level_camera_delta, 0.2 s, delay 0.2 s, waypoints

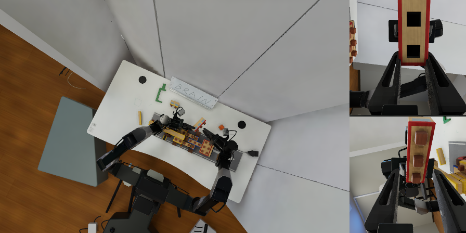R 186 1203 39, -70 17 69, 2 97 -22, 46. L 112 1210 54, 96 -6 -26, 0 -97 24, 31. Camera 1430, 0 99 11, 100 0 0

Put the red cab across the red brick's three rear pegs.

R487507515498496501499 L500500499500500500469
